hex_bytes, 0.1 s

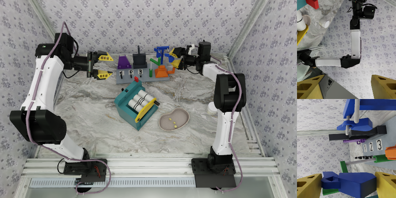R 127 679 667, -88 22 41, 21 97 -8, 59. L -161 502 447, 94 31 14, 19 -81 56, 49. Camera 855, -1 86 50, 100 1 0

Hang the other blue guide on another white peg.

82781C8257EE7F081DD0F80080080080080080076A
